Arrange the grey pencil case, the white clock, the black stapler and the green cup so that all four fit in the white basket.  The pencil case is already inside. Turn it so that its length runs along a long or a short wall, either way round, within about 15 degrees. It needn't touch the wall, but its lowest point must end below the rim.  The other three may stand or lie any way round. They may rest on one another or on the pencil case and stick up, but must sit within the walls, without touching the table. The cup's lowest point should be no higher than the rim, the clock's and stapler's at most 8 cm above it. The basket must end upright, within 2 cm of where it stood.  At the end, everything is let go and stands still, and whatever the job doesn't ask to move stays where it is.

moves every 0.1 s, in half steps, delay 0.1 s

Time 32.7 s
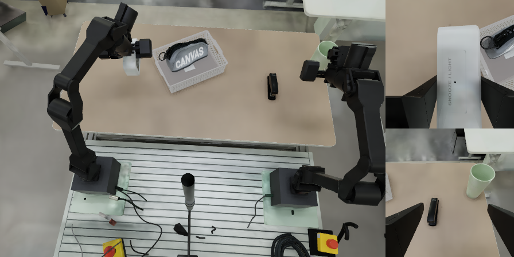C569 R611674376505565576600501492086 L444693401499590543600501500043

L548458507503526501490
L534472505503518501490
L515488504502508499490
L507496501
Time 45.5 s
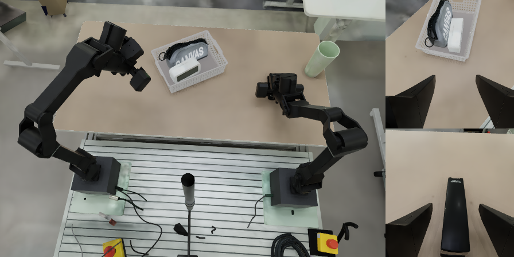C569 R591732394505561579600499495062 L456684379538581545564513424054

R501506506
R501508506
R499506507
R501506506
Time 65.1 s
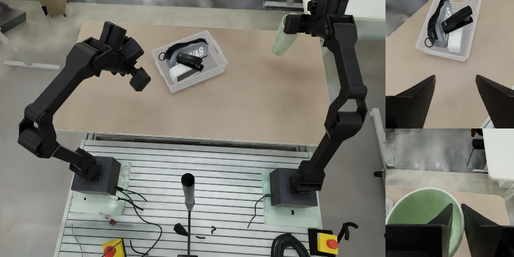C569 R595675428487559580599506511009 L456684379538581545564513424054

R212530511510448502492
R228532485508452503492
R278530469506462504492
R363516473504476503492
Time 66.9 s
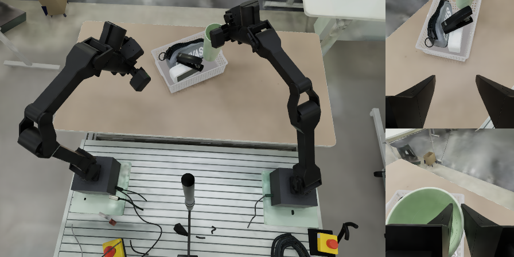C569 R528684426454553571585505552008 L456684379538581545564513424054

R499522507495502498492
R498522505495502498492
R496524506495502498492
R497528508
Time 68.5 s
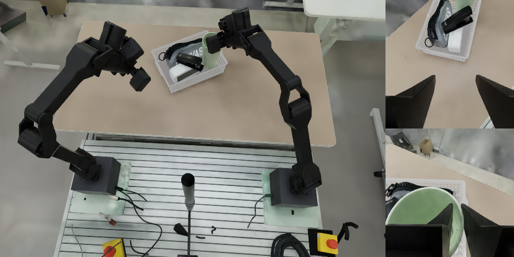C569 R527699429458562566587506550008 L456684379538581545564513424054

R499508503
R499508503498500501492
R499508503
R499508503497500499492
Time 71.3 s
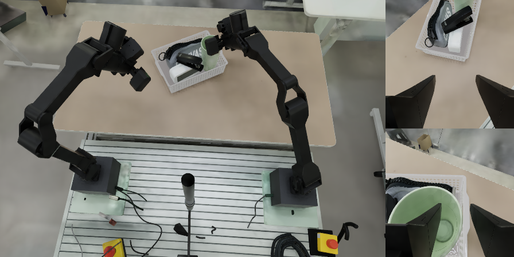C569 R526704430459565564587506549038 L456684379538581545564513424054

R520454459500500500532
R528440444500500500532
R532440435500500500518
R536444435
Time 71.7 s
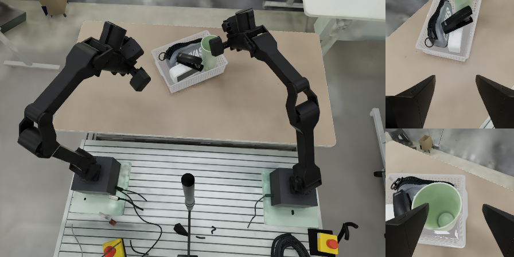C569 R530694421459564564587506549071 L456684379538581545564513424054

R528462450501502497500
R520472463
R510488484
R502496495
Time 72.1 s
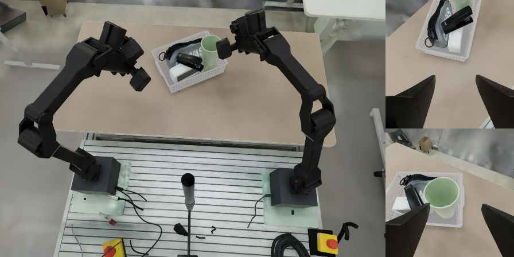C569 R535686412460564565587505548069 L456683379538581545564513424054

hold
hold
hold
hold
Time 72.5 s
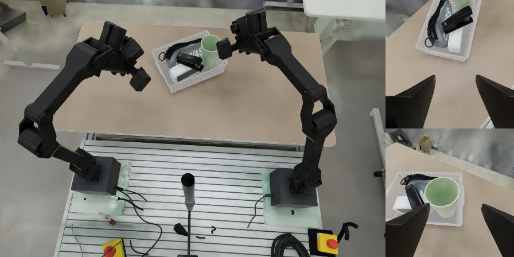C569 R535686411460564565587505548069 L456683379538581545564513424054

hold
hold
hold
hold
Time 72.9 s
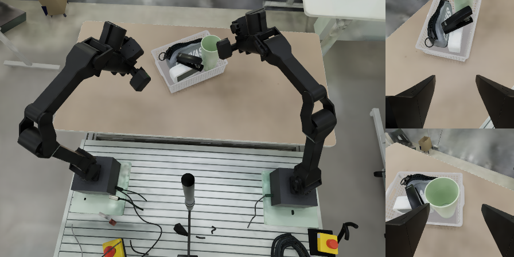C569 R535686412460564565587505548069 L456683379538581545564513424054

hold
hold
hold
hold
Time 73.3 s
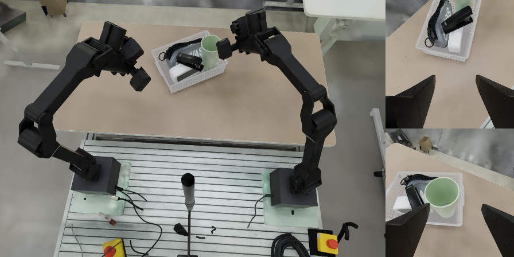C569 R535686412460564565587505548069 L456683379538581545564513424054

done
